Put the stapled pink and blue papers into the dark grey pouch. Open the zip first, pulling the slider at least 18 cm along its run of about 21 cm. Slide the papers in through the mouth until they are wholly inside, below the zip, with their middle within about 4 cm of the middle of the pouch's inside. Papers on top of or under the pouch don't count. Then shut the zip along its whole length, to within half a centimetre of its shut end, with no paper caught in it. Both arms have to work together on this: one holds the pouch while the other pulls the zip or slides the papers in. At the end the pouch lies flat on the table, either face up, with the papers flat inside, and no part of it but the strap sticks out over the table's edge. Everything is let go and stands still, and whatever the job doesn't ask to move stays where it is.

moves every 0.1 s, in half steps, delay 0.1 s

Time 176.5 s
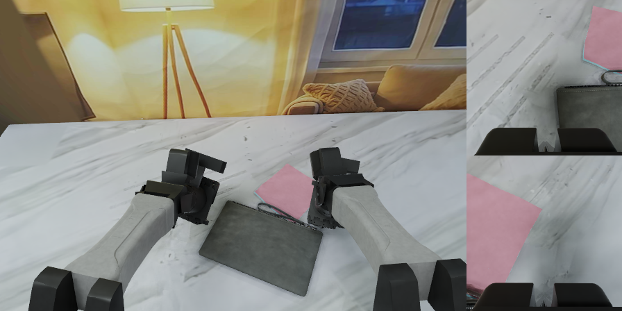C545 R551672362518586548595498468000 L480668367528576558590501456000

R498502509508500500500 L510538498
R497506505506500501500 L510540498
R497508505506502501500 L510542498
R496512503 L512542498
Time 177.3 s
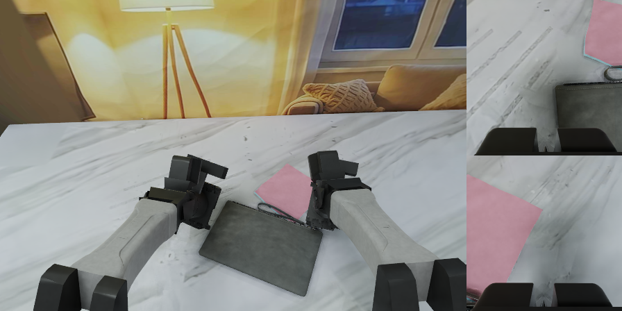C545 R551673362519584550595498468000 L481671367529576558589501455000

R496512503 L506528499
R496512503 L505528497
R496512503 L505528497
R497512505 L505528497
R496512503 L505528497
R497512505 L505528497
R496512503 L505528497
R496512503 L505528497
R496512503 L505526495
R496512503 L505520495
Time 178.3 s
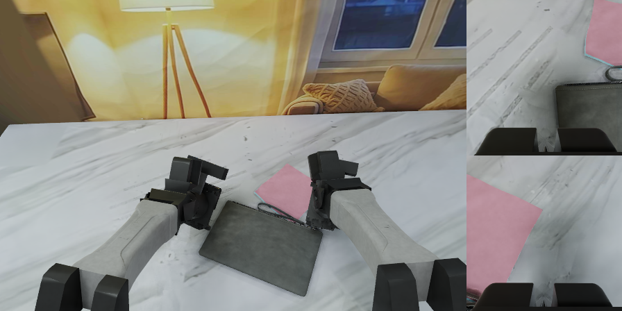C545 R551673362519584550595498468000 L481672367529576559589501455000

R496512503 L503520495
R495510497 L513514491
R493508493 L522508487
R492508481 L528508486498502500500
R494508471498502502500 L532508487500504498500
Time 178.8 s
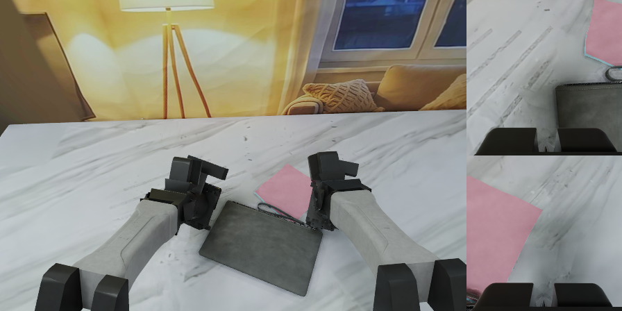C545 R551673362519584551594498467000 L481672367528576559589501455000

R497510452495504503500 L536508489500510498500
R498510431489506504500 L543508491501516496500
R501512404483510505500 L552508494503522495500
R504512385477512507500 L560508496503528493500
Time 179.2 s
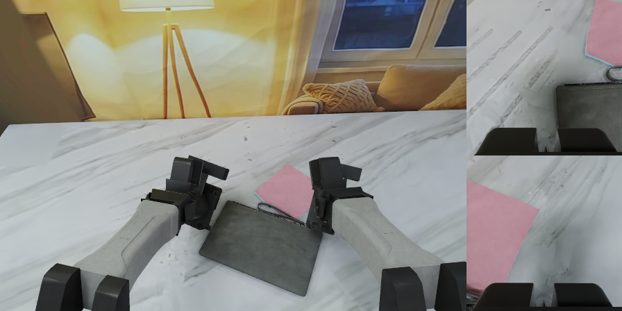C545 R551673360520582554593501464000 L481672367528576559589502455000

R504512375475514507500 L573506496504534491500
R505512371475514505500 L571506498505536493500
R504514369473514507500 L577506497504538491500
R502514367473514507500 L581506496504538491500
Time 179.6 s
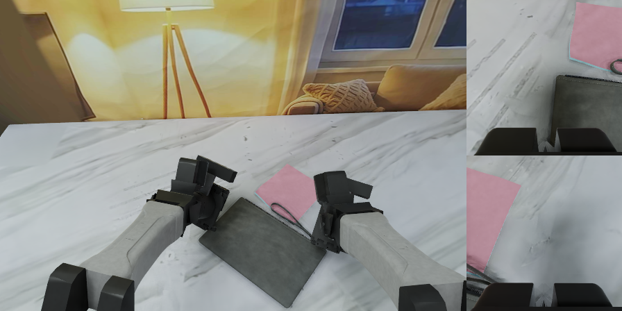C545 R551673347522584549591501458000 L487672368535574558584502447000

R499514372473514507500 L584506491502538491500
R497516372473514507500 L585508487502536491500
R495514381473512507500 L584508483500534492500
R491514385475512509500 L580508480500532492500
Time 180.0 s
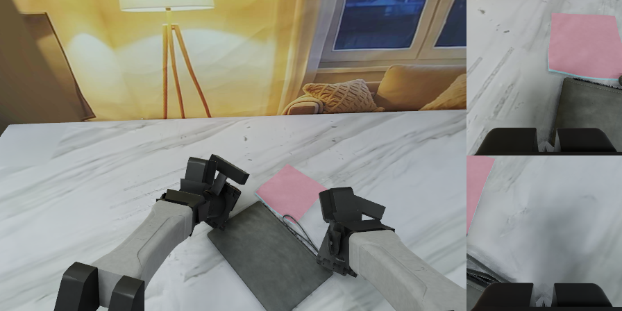C545 R552673334523587543587501450000 L494672369544571556577503436000

R489512402477508509500 L571508480498530492500
R488510411479506508500 L563508477496526493500
R490510429481502506500 L551508480495520495500
R490510439481500506500 L541508480495516495500
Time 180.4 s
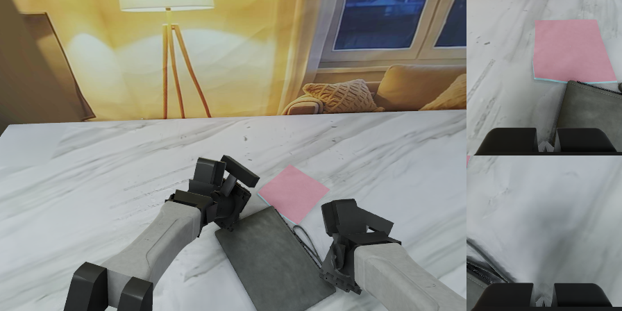C545 R552674327524589539584501446000 L500672369550569553571503430000

R493472456483498505500 L529478484495514495500
R496436470483498505500 L520448488493512497500
R488428502492492502540 L513440475495520495540
R481424549512484500540 L499438464499524494540
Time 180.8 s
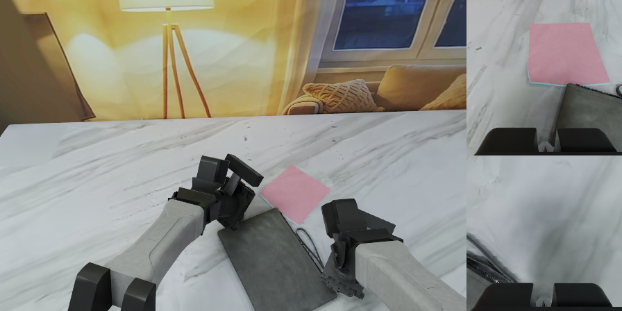C545 R553671324525591533584497445004 L504670369553568551569501427004

R478448555516482499540 L485452454499524494540
R477474560515478495520 L478446443501524494540
R478486574517478493500 L476442440502526491528
R478490592520476490500 L473438444506526491517
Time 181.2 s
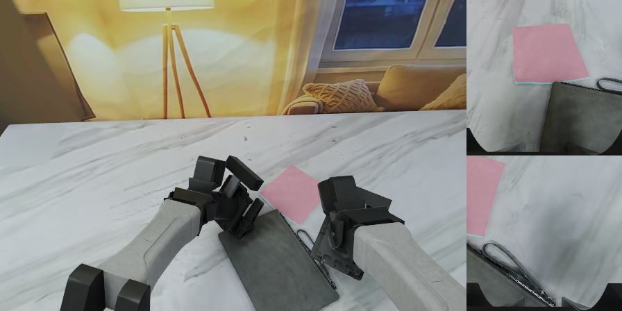C545 R550663332523588541587501450047 L504669362560567543560498420065

R485488576519482492500 L479436465509520492500
R486482582523482491500 L478430474513520491500
R485478589525480491500 L476424472514520489500
R482476604528478488500 L472422461516522489500
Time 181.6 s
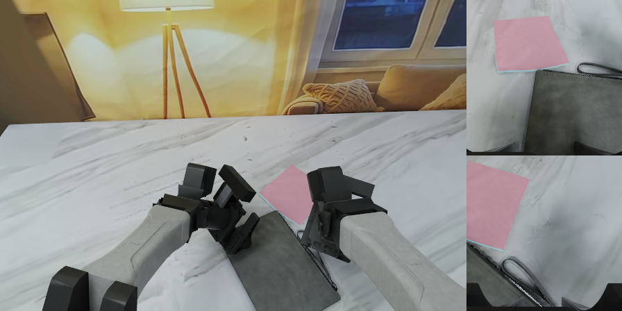C545 R547663342522585549590501457047 L502669355566567535552494415074

R484480583523482491500 L475420476516518491500
R484480583523482491500 L478418480520518488500
R485478587524482489500 L479422476520520488500
R482478604528480488500 L476426462518522488500
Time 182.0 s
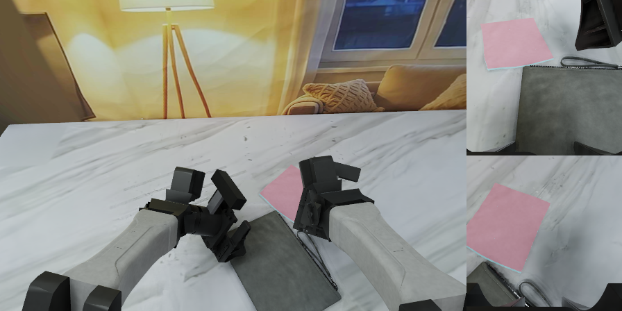C545 R544662354521579558593501464047 L499667349571563530544492411074

R483480581523482491500 L479426478518518490500
R481484581522480489500 L477424476518518490500
R481486581524480489500 L475426468516520489500
R479488590527480491500 L473432458514520489500
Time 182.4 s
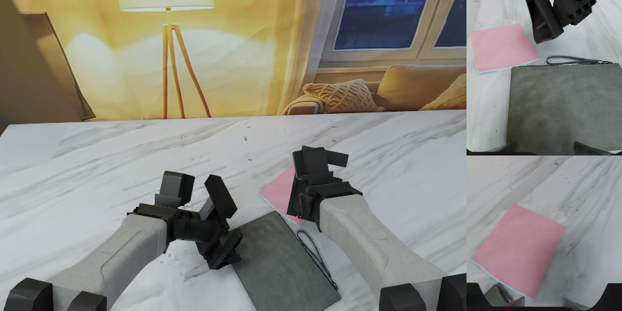C545 R542661365519573566596501471047 L498664344576559526536494407074

R482490573523482491500 L475436464513516491500
R483496560515486495500 L477440466511516492500
R485498550511490496500 L481444467509514494500
R487500547510492498500 L481446467507514495500
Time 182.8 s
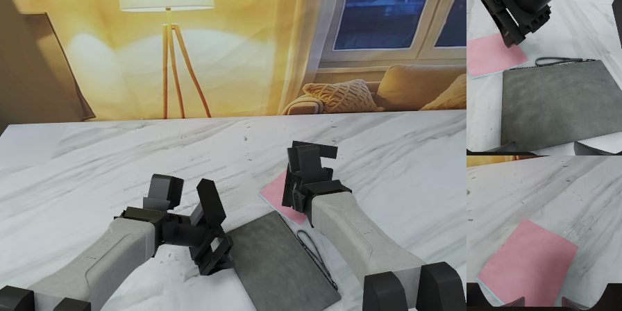C545 R540663374518567572597499477047 L496662340581555521528496404074

R487506537508492498500 L479446467507512495500
R488508531506494499500 L480446471507510495500
R487506529504494499500 L478448474507508495500
R487504529506494499500 L481448475507506496500
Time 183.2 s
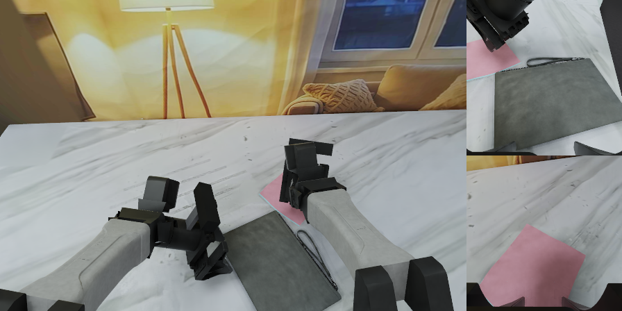C545 R539665379518566573597499477047 L495661337583553517522496403074

R489502525504494499500 L481448477505506497500
R490506520502494498500 L481450477505506497500
R491504518502494498500 L482450481505504497500
R494504509500494498500 L483450487507502496500
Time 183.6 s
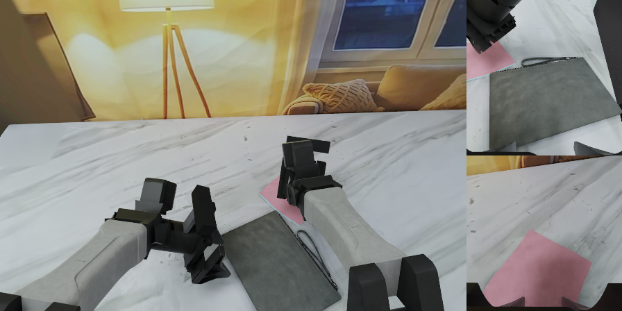C545 R538665382517564575597500478047 L494660335584553515520496402074

R495504503500494498500 L484450489507500496500
R496504501500494498500 L486450491505500497500
R496504501 L486450493505500497500
R496504501500494498500 L486450493508500498500
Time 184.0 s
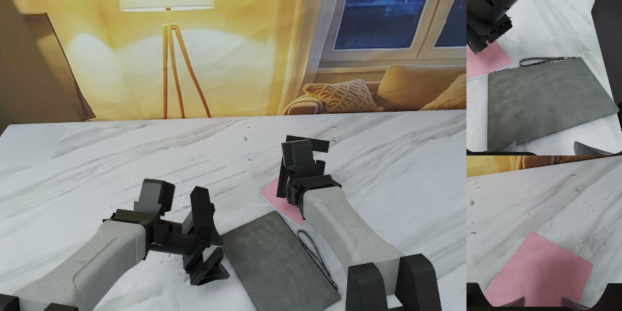C545 R538665383517564575597500478047 L494660334584552514519496402074

R496504501500494498500 L485450495508500498500
R496504501500494498500 L485450495506500499500
R496504501 L485450495506498499500
R494504501 L485450495506498499500
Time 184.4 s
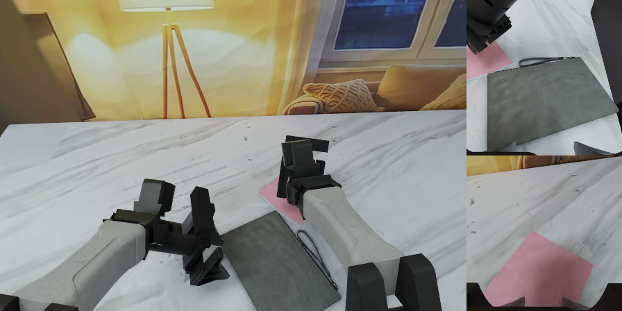C545 R538665383517564575598499478047 L494660334584552514519496402074

R494504501 L485450497508498498500
R494504501 L485450497508498498500
R496504501 L485450497508498498500
R496504501 L485450497508498498500
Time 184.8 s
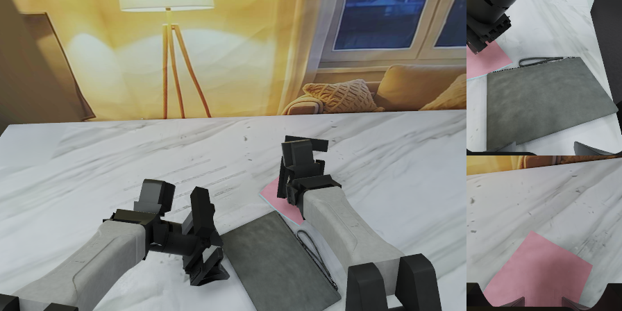C545 R539665383517564575598498479047 L494660334584552514519496402074

R496504501 L485450497508498498500
R496504501 L487456496506498499500
R496506501 L491470496
R496506501 L497490495
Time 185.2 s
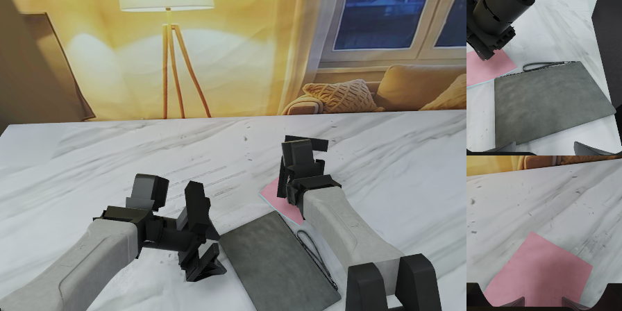C545 R538665383517564575598498479047 L492653335584551517520500402074

R496506501 L501504494
R496506501 L501504494
R496504501 L501504496
R496506501 L501504496
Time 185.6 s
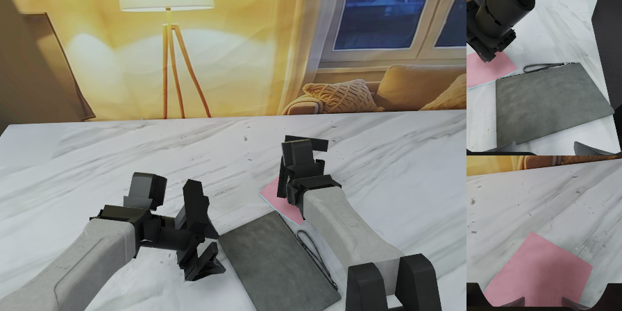C545 R538665383517564575598499479047 L492653334584551517520499402074

R498506500 L501504496
R498504500 L501504496
R498504500 L501504496
R498506498 L501504496
R498506498 L502504498
R498506500
R498506498
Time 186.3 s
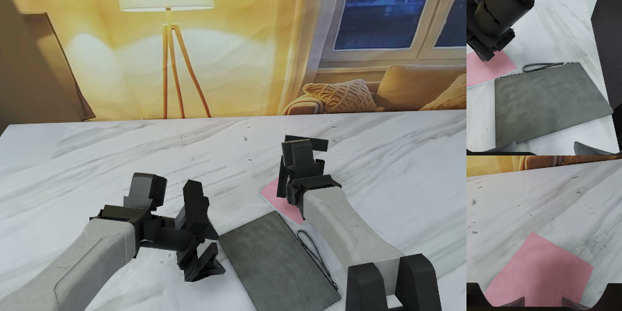C545 R538665383517564575598499479047 L492654334584551517520499402074

R499516496488500502500
R503526493478500504500
R504534489469500506500
R510538478463500507500
R511536471469500506500
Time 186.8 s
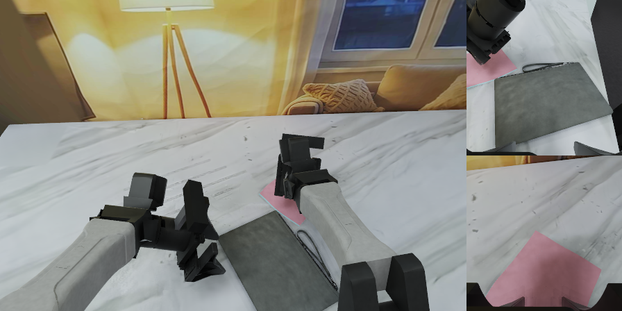C545 R536668386514569571598499482047 L492654334584551516520499402074

R514534467475502505500
R518530468480506504500
R516524478486506503500
R515522485491506504500
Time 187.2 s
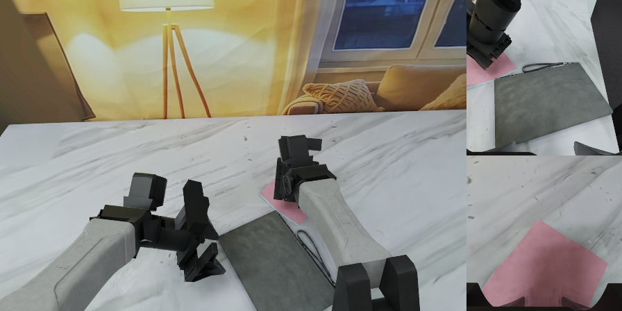C545 R536671383513574566599498483047 L492654334584551516520499402074

R516524487493506504500
R516528487493506504500
R516530489493506504500
R515522491495506503500
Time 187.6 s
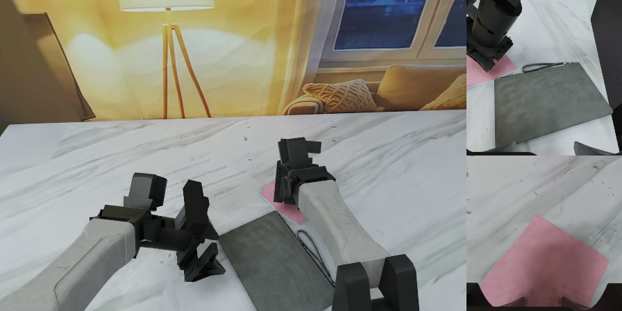C545 R536673383513575565599498484047 L492654334584551516520499402074

R515522491495506503500
R543520481495506503500
R573518469493506504500
R582516463490506502500
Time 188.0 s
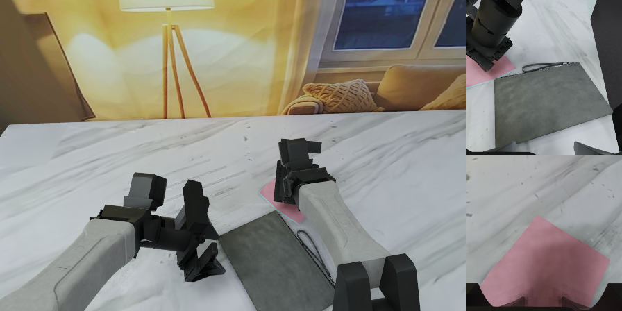C545 R536673383511573567599500484047 L492654334584551516520499402074

R603516453487506498500
R615518442485508497500
R602518441485506497500
R601518435483504497500
